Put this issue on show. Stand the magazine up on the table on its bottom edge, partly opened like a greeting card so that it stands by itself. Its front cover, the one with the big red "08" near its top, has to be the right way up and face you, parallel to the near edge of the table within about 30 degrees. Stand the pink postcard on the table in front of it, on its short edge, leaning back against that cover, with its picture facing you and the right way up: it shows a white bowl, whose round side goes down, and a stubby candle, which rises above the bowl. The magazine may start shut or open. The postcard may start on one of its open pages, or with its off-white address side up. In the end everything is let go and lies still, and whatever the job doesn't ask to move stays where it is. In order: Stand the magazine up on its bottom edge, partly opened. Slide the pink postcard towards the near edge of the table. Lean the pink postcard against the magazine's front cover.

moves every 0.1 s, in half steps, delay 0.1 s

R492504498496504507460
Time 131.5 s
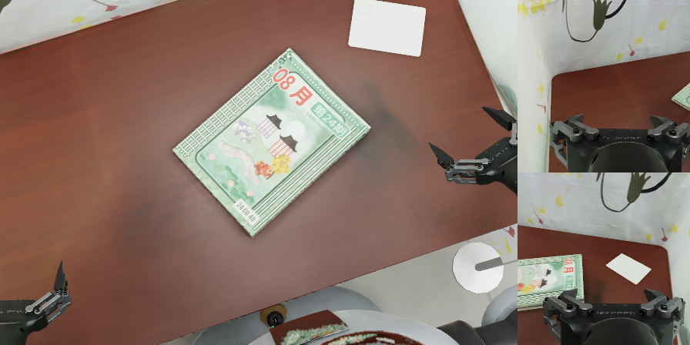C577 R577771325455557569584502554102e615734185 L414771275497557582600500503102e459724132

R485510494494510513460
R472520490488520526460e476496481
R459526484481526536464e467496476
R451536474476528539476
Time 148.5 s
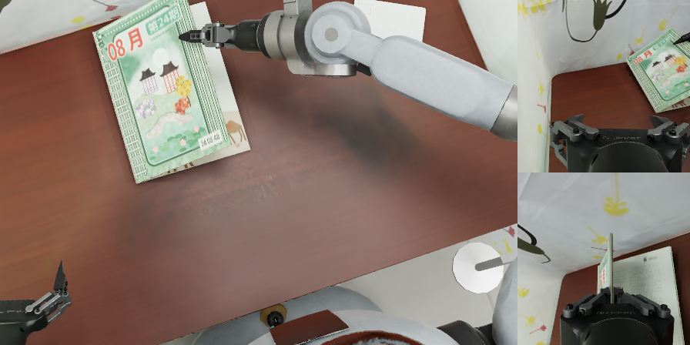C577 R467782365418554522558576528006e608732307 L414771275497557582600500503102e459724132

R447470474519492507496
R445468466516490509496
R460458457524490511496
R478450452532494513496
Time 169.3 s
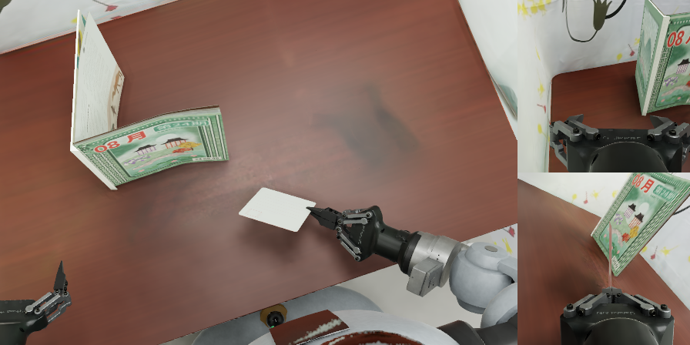C577 R518797296413535535517455588001e648727230 L414771275497557582600500503102e459724132

R417486520460470518500e455582568
R418486524458472517500
R419492522458470515500
R426502535463476512500
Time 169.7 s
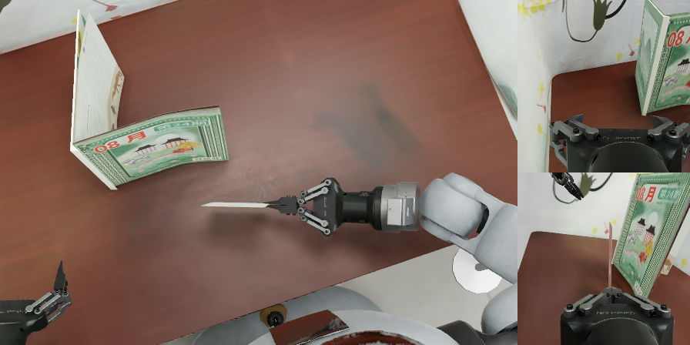C577 R501794298405530501498488599001e638742245 L414771275497557582600500503102e459724132

R434514541466482509500
R451528548476490505500
R463538556483498501500
R479534544488500499500
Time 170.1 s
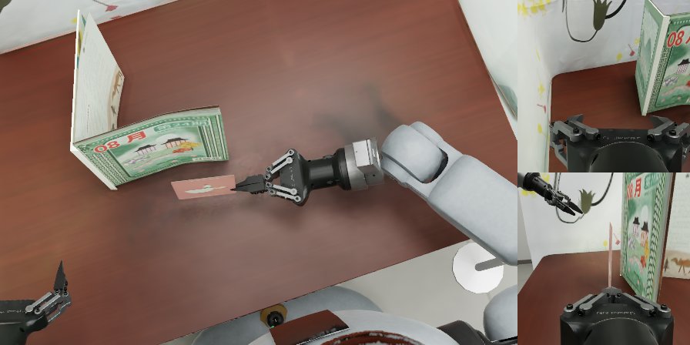C577 R490798307404524488489507599001e624754257 L414771275497557582600500503102e459724132

R487524530492500498500
R496514515e482512503
R499506504e491508495
hold
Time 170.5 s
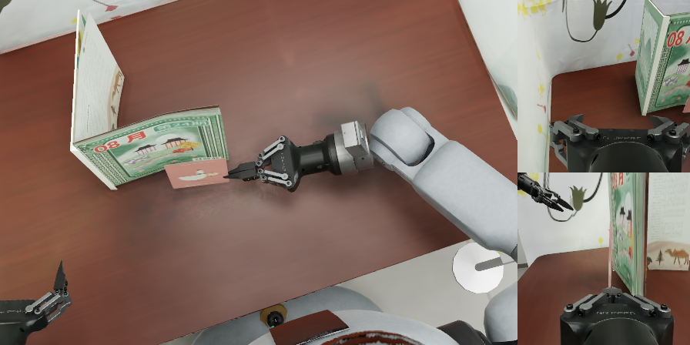C577 R488801311404524487489510599001e619757260 L414771275497557582600500503102e459724132

R501504498
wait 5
R500506508496500501500
R499508516492500500500
R498504516494502498500
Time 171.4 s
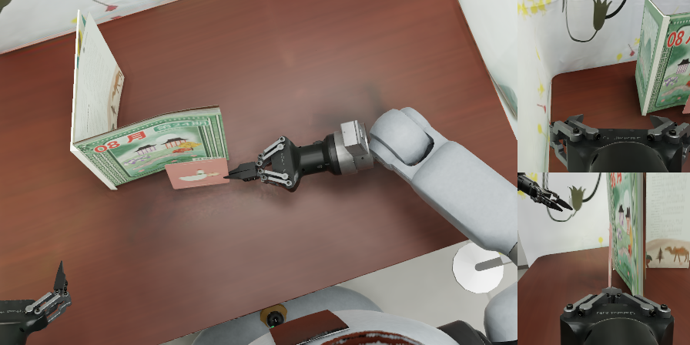C577 R489802312404524486489513599001e617758261 L414771275497557582600500503102e459724132

R496504513496502499500
R497504512494500500500
R499504512
R499506512496500501500
